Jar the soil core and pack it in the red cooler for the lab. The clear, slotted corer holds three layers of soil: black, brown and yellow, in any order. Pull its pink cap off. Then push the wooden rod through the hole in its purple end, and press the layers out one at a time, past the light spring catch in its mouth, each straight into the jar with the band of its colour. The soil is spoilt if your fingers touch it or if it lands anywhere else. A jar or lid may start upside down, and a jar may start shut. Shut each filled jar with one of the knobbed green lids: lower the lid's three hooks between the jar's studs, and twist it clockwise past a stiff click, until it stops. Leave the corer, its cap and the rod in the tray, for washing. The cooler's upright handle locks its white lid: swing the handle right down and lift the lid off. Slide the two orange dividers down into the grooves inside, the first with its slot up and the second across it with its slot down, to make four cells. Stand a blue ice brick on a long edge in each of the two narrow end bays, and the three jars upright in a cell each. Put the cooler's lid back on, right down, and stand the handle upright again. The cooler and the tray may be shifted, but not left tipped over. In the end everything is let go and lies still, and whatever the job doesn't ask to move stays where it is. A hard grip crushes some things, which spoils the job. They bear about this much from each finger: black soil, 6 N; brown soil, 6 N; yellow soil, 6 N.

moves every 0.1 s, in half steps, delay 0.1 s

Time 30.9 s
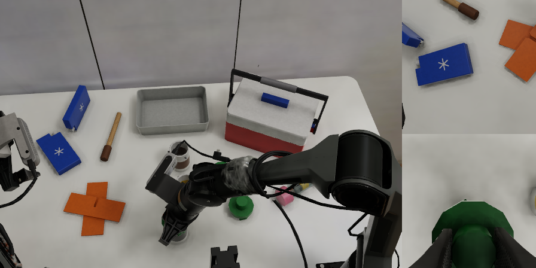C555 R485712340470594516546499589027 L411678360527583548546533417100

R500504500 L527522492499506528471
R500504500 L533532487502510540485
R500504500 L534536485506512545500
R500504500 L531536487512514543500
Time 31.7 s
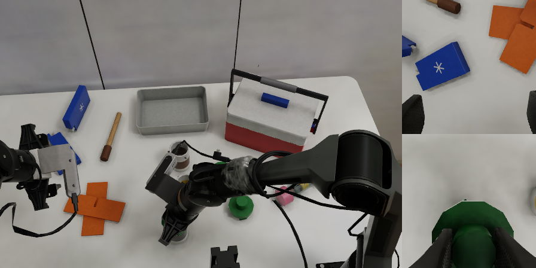C555 R485712340470594516546499589027 L424688356505585552517551415072

R502504500 L539528494534526525500
R500504500 L543526494534530519500
R500504500 L545526494535532515500
R502504500 L553530493535536509500
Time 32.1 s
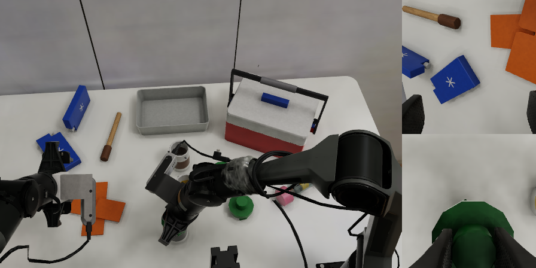C555 R485712340470594516546499589027 L431695354505577564498564423072

R502504500 L559532492534538505500
R500504500 L565534490526538496500
R502504500 L572536487523534494500
R502504500 L551520493517522494500
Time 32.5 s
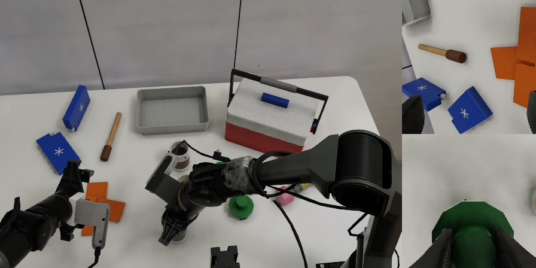C555 R485712340470594516546499589027 L440701351516569571485573433072

R502504500 L526508498510512497500
R502504500 L510498503506506499500
R502504500 L506498501504504500500
R502504500 L504498500
